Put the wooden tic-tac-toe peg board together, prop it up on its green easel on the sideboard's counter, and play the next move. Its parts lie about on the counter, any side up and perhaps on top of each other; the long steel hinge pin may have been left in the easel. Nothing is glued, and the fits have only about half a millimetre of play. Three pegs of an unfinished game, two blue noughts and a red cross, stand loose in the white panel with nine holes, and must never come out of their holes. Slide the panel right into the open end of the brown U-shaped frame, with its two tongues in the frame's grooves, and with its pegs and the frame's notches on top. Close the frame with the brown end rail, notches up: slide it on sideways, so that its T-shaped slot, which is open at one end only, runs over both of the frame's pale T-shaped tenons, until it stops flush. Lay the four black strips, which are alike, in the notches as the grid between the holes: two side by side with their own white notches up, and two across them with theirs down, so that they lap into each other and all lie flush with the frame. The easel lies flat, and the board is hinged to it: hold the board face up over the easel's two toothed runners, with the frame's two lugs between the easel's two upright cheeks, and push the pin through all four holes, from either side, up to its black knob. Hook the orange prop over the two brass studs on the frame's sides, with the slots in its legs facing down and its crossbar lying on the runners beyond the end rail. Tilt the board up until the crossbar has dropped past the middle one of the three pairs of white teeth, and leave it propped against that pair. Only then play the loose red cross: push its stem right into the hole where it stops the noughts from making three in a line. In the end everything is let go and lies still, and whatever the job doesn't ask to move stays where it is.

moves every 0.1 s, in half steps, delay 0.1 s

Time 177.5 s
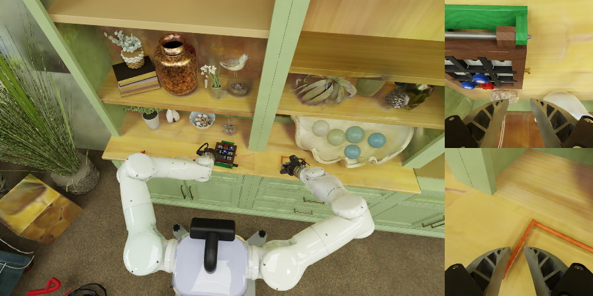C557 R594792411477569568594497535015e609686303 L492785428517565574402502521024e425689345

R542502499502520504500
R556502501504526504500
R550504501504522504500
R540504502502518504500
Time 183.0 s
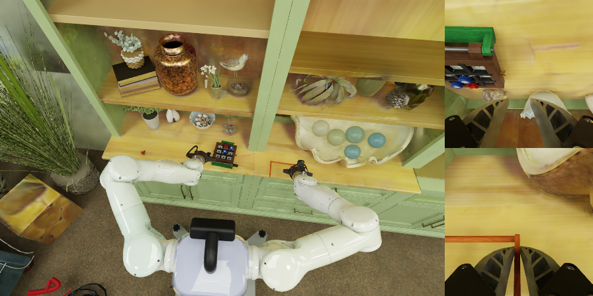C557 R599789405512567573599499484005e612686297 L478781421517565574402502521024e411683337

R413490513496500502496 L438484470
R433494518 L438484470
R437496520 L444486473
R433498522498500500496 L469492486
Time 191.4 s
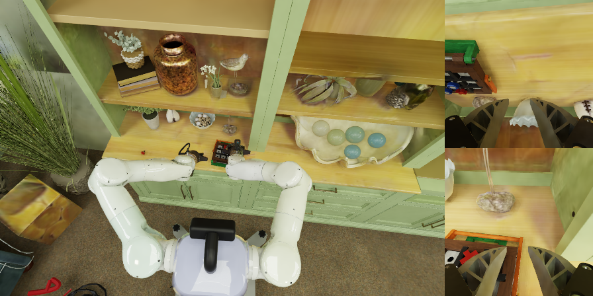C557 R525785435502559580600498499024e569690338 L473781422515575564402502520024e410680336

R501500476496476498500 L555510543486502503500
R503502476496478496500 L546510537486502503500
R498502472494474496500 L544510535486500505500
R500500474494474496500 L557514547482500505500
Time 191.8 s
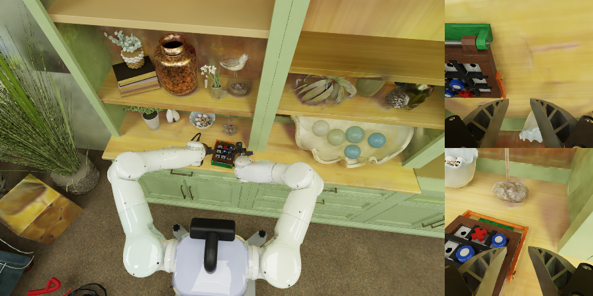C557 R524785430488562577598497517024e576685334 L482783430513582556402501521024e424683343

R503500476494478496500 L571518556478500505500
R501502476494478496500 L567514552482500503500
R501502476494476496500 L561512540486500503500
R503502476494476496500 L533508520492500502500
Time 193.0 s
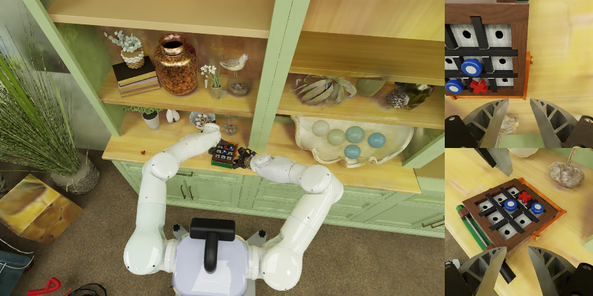C557 R523785414457573553576498565024e586676327 L495787440509590543402500521024e446691348

R504502468492466496500
R506500474494470496500
R507500480496476494500
R503502488498488496500
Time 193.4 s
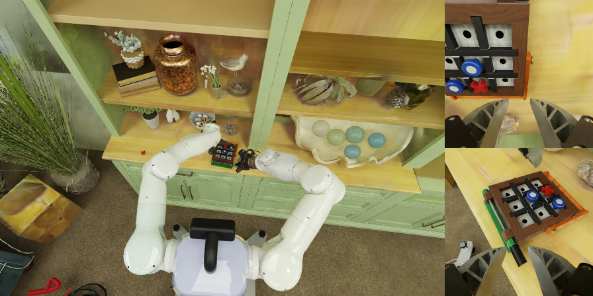C557 R522785407448576539560500580024e586675326 L495787440509590543402500521024e446691348

R504500500
hold
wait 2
L500516504
L502532506
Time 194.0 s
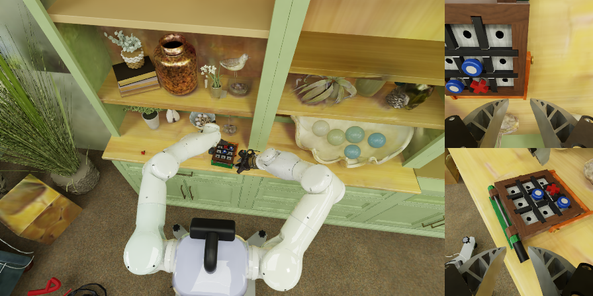C557 R523785407448576539560500580024e585675326 L495788440510590543402501521024e447692348

L500528504
L498524504
L498522506
L496522504
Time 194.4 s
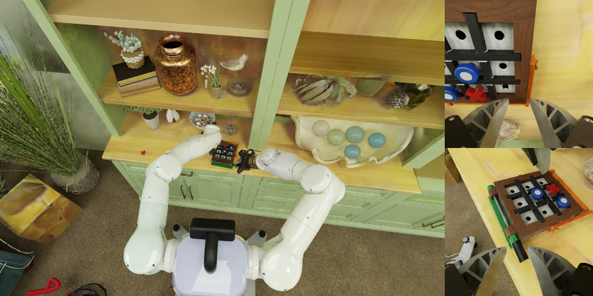C557 R523785407448576539560500580024e585675326 L496793441510590542402501520024e449696348

L498518504
L496514504
L498512502
L498506502
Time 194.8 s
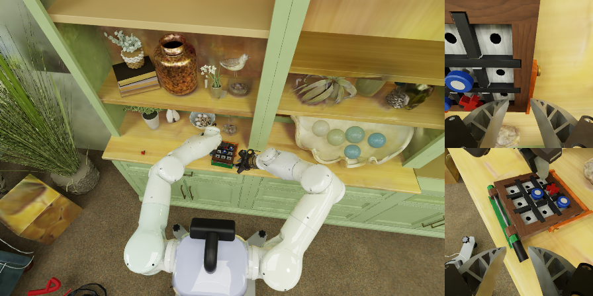C557 R523785407448577539560500580024e585674326 L496796442510590542402501520024e451698348

L496502502
L496502500500500502476
L496502500500500502476
L498502500500500502485
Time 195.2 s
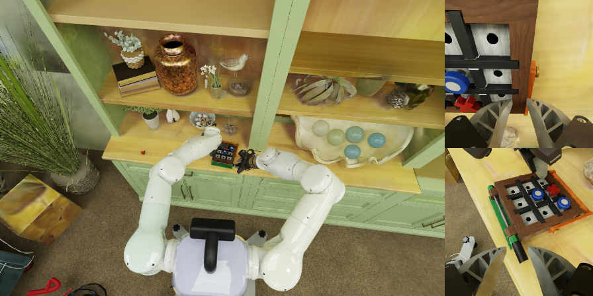C557 R523785407448577539560500580024e585674326 L496796442510590542402501520015e451699348

L498502500500500500485
L498502500500500500485
L498496500506500500490
L498492500510500499490
L498488496510500497490
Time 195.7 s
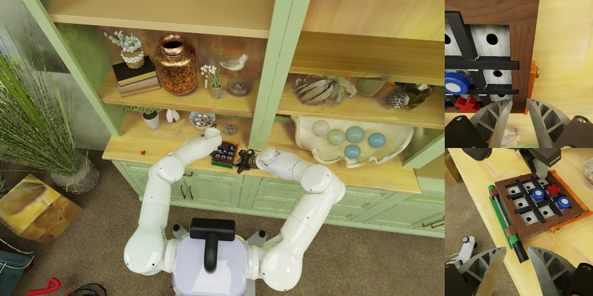C557 R523785407448577539560500580024e585674326 L496796442510588546402500520015e449698348

L498486498512500497490
L498490498506500498490
L498494500
L498494504
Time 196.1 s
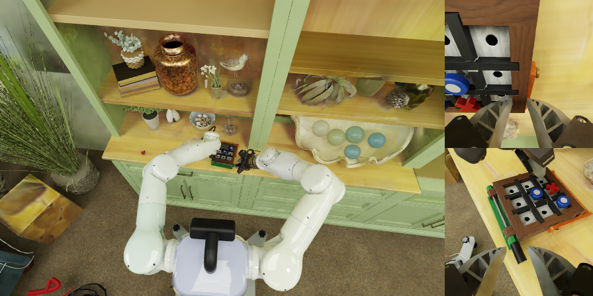C557 R523785407448577539560500580024e585674326 L496795441511586549402500521015e445695348

L500494504
L500494504
L500494504
L500494504
L500496502
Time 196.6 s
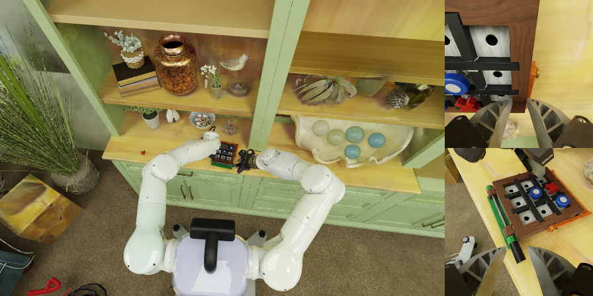C557 R523785407448577539560500580024e585674326 L495795441511586550402500521015e445695348

L500496502
hold
hold
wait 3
L502486498516500497490
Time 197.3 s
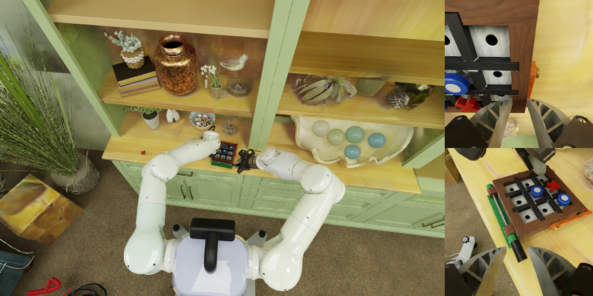C557 R523785407448577539560500580024e585674326 L495794442511586550402501520015e443694348

L500472496530500494490
L491472485532502496490
L487474485532500496490
L491476481532500494490
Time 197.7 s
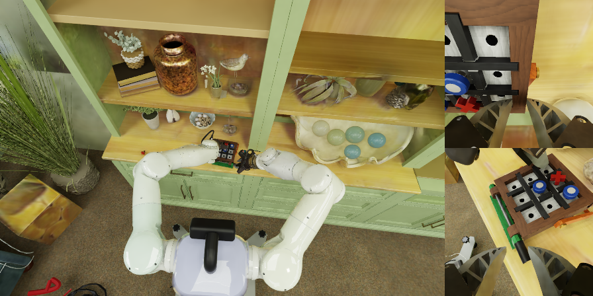C557 R523785407448577539560500580024e585674326 L496787441515571569402501520015e436691348

L491476481532502494490
L491478479532502494490
L491478479534500494490
L492482472532500496490
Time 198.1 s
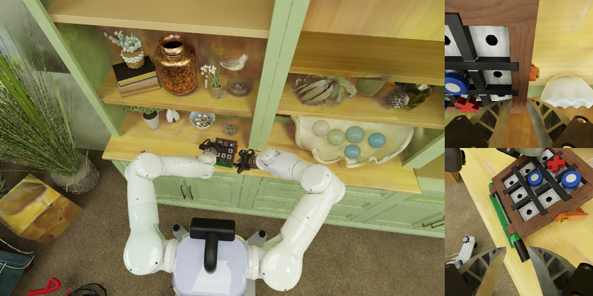C557 R523785407448577539560500580024e585674326 L495780439518550585402501520015e431691347

L492486470532500496490
L494488470532500494490
L496490468532502494490
L498494470528502496490
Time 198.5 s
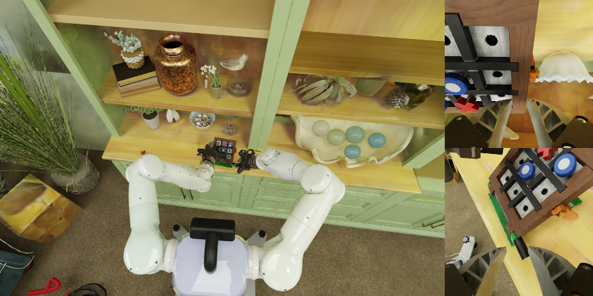C557 R523785407448577539560500580024e585674326 L493775434520526595402501520015e433695347

L498496472526502498490
L503502482514502499490e500530500
L504506492e486522497
L496502504496498500490
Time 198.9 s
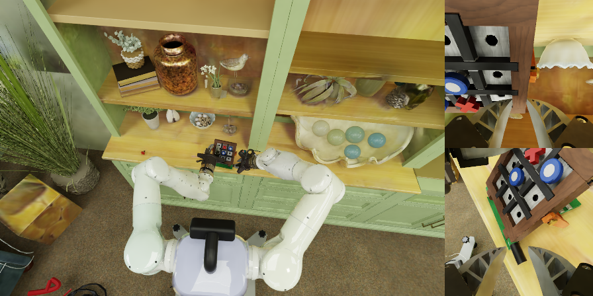C557 R523785407448577539560500580024e585674326 L494774430521515597402500521015e435699347

L498504506492498502490
L502502506492500500490e472508494
L500504506492500500490e467512492
L496506506492500500490
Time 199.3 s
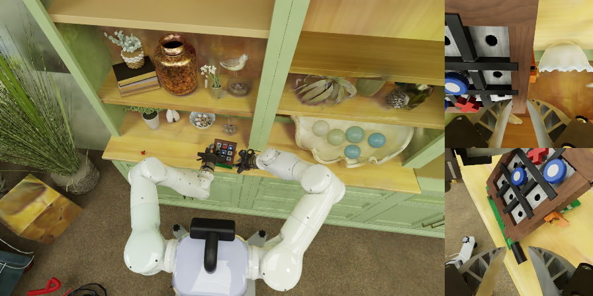C557 R523785407448577539560500580024e585674326 L494775432520521596402500521015e431699347

L498506506492500500490
L500504506492500500490
L500504506492500500490
L500504504494500500514
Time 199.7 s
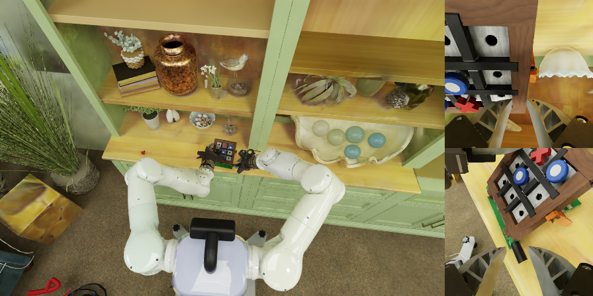C557 R523785407448577539560500580024e585674326 L494776433520527594402500521015e429699346

L498502500498500500509
L498502500500500502506
L498504498
L498504498
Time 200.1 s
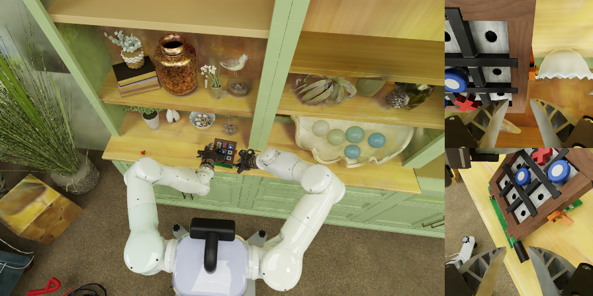C557 R523785407448577539560500580024e585674326 L494776433520528594402500521024e428698346

L500504498
L497494484
L494484470
L491474456e474482494
L487470453e469482492
L492482470
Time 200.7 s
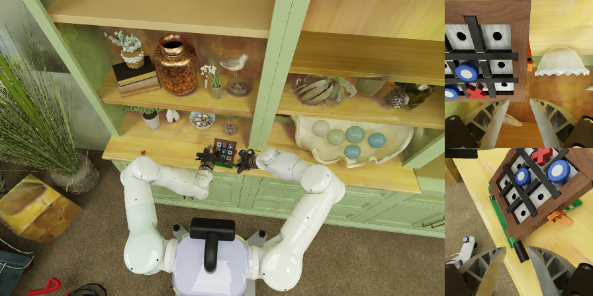C557 R523785407448577539560500580024e585674326 L492772425520528594402500521024e425696345

L498492492
hold
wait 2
L474506500498498500508
L448510501496500500508
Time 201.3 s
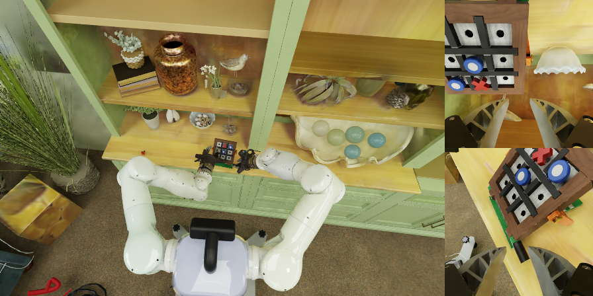C557 R523785407448577539560500580024e585674326 L491771424520528594402500521026e421694344

L418516503494500500505
L400518504494498500500
L412518503
L432514502496498502500
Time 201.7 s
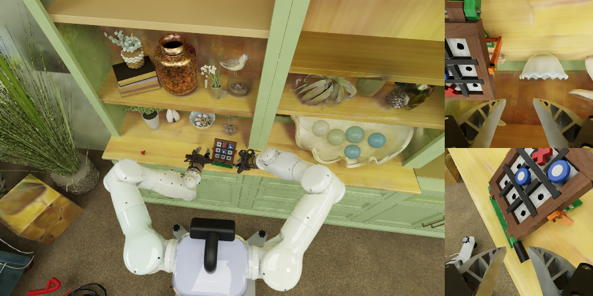C557 R523785407448577539560500580024e585674326 L475774425520532593402501521031e411693339

L436512500494500502500
L426512500
L424514503496498500500
L434514502
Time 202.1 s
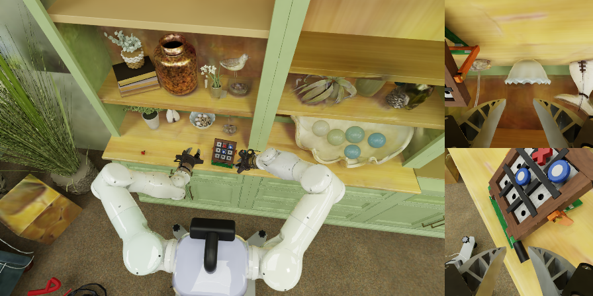C557 R523785407448577539560500580024e585674326 L463777424521535591403501522031e403692333

L430510504496498500500
L426514504494498502500
L424512505
L428510504496498500500e464504462
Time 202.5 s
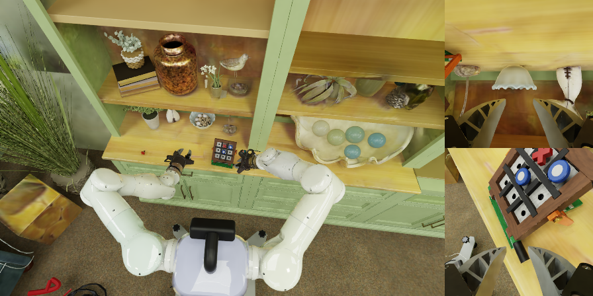C557 R523785407448577539560500580024e585674326 L450779425521537590402501522031e396691327

L430512502e464506462
L426508506496498500500
L428512504
L426510504496498502500
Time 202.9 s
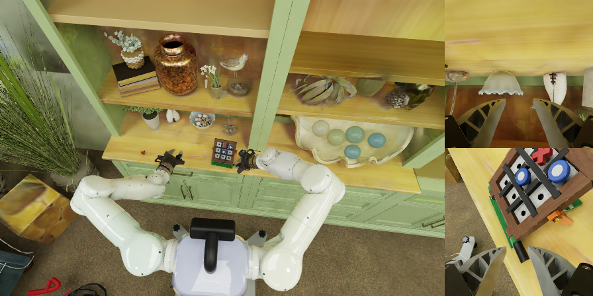C557 R523785407448577539560500580024e585674326 L437782425521540589403501523031e390692321

L428514502
L430510504496498500500
L428514502
L424512503496498502500
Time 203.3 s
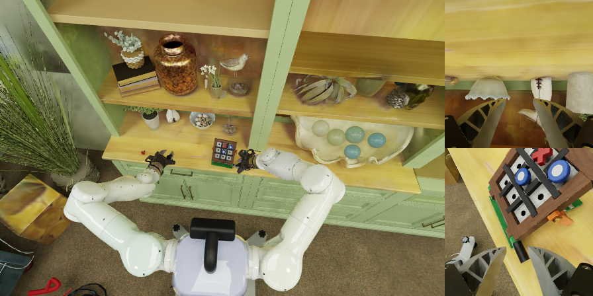C557 R523785407448577539560500580024e585674326 L425784425521543588403501523031e386692316

L428514500494498502500
L434510502
L430512504496498500500
L422518501
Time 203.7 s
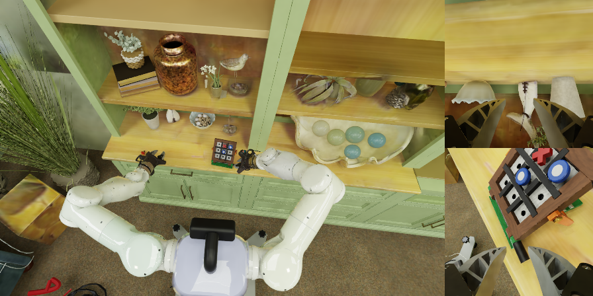C557 R523785407448577539560500580024e585674326 L412787426521546586403502523031e384693312

L426514500496498502500
L436514500
L424514503494500502500
L406520502492500502500
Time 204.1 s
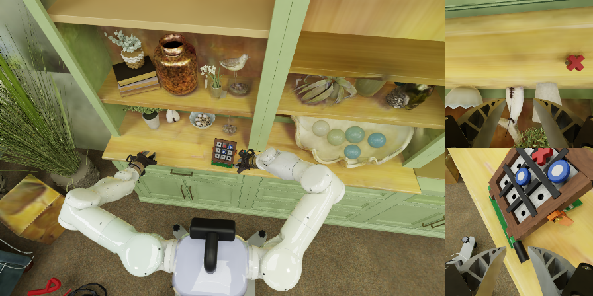C557 R523785407448577539560500580024e585674326 L399790426521549584403502524031e383694311

L406514504
L426514500496498502500
L462510502
L488502503
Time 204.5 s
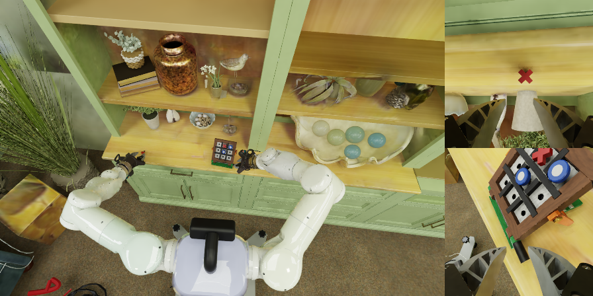C557 R523785407448577539560500580024e585674326 L383793426519552583402501522031e384696311

hold
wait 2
L503512510502498500500
L503526518
L503532518500498502500
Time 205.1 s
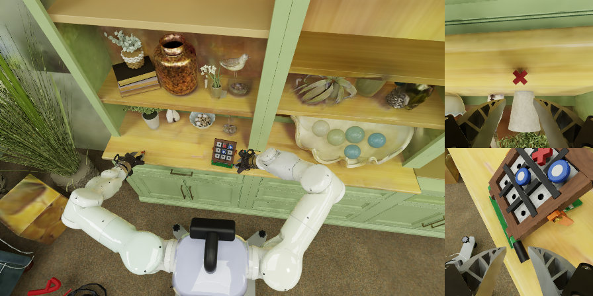C557 R523785407448577539560500580024e585674326 L384795428519551584402501521031e385698314

L505530516
L503524514
L503520510
L502510506
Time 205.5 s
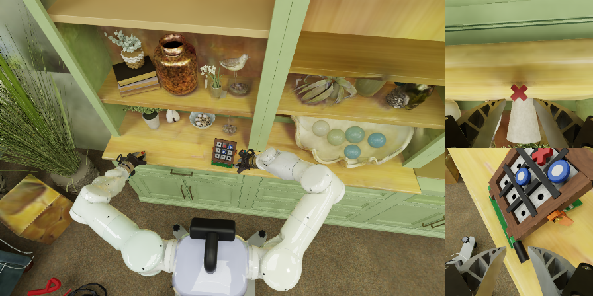C557 R523785407448577539560500580024e585674326 L384799430518551584402500521031e388701318

L502502504
L500498502502500500469
L500498502502500500469
L498500500500500500482
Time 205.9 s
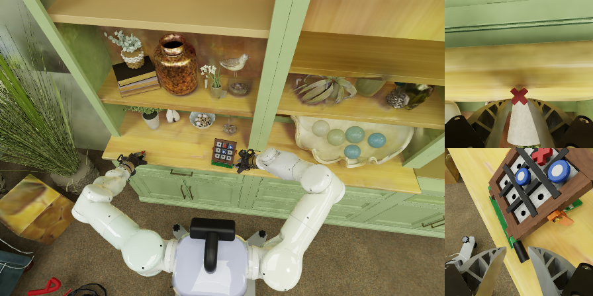C557 R523785407448577539560500580024e585674326 L384800430518551584402500521001e388702318

hold
hold
hold
L500484502
L500468500
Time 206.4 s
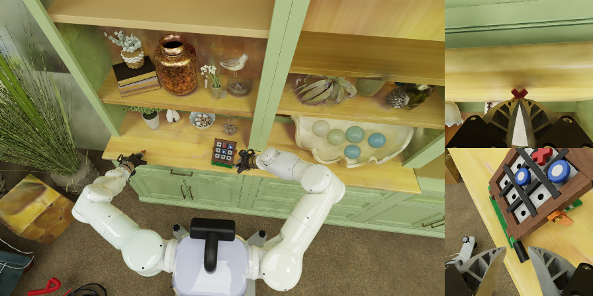C557 R523785407448577539560500580024e585674326 L385799431518551584402500521000e388701318

L498460498
L496460498
L498474498
L498490498
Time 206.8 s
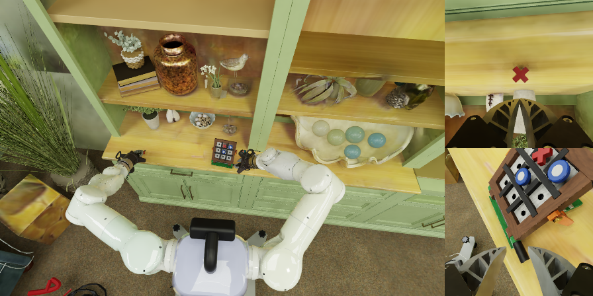C557 R523785407448577539560500580024e585674326 L385791431518550584402500521000e386698315

L498504496
L498504496
L498504496
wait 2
L500502498500500500532
L500502500500500500532
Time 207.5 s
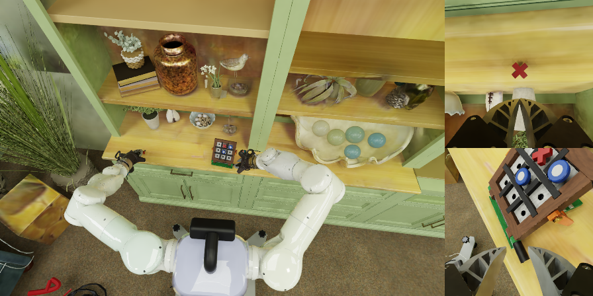C557 R523785407448577539560500580024e585674326 L384792431518551584402500521009e385697315

L500502500500500500522
L500500500500500500505
hold
hold
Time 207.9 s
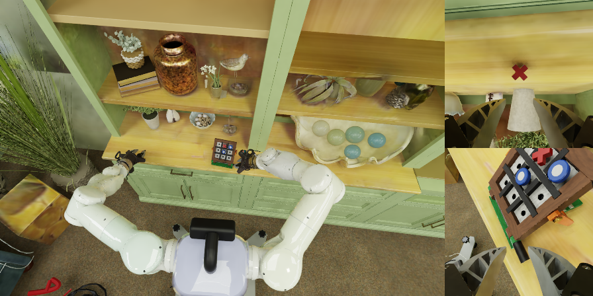C557 R523785407448577539560500580024e585674326 L384792430518551584402500521031e385697314

hold
L497498488
L494496474
L492506472
L495512482
L497512490
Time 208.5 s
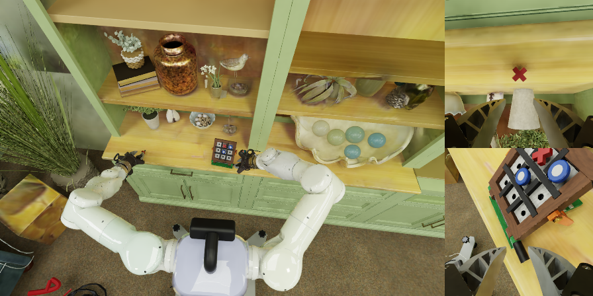C557 R523785407448577539560500580024e585674326 L383792427518550584402500521031e384696312

L500508494
L500504498
L500502498
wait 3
L500498502500506500500
L500496506500514500500
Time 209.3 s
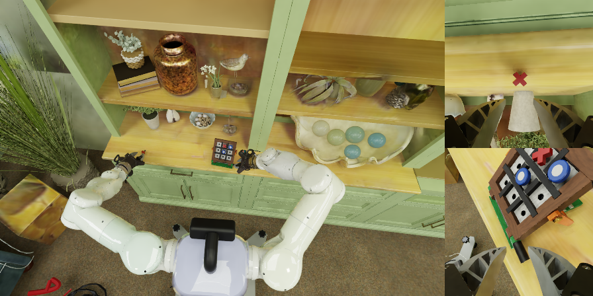C557 R523785407448577539560500580024e585674326 L384793426520551584403500523031e384697312

L499494510500516500500
L501494512500516500500
L501496510500510500500
L498500506
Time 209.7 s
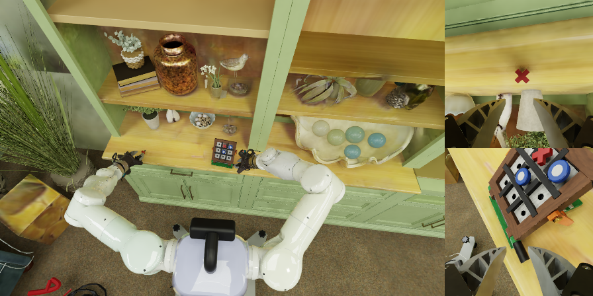C557 R523785407448577539560500580024e585674326 L384792427528551581405500532031e385699314

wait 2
L502498502
L502498502
hold
L502512508500498502500
L501526514
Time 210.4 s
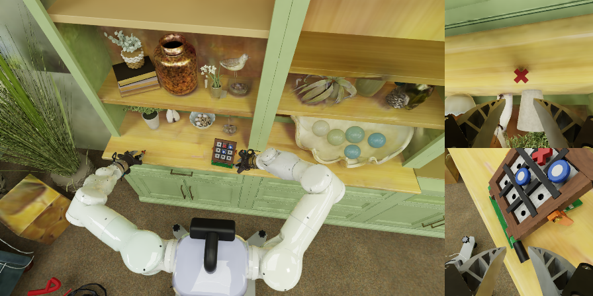C557 R523785407448577539560500580024e585674326 L383793428528551582405500532031e386700316

L505532516
L505532514500498500500
L507526510
L506520508
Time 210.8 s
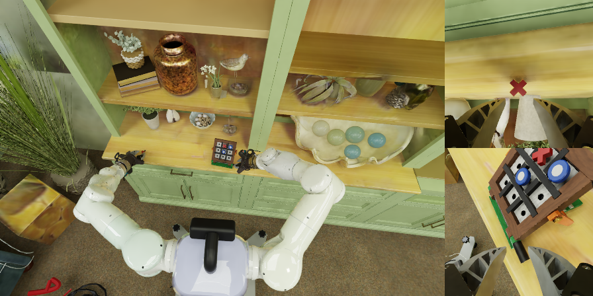C557 R523785407448577539560500580024e585674326 L384799431527551582405500531031e389704319

L502510504
L502504502
L500502500500500500468
L500500500500500500468
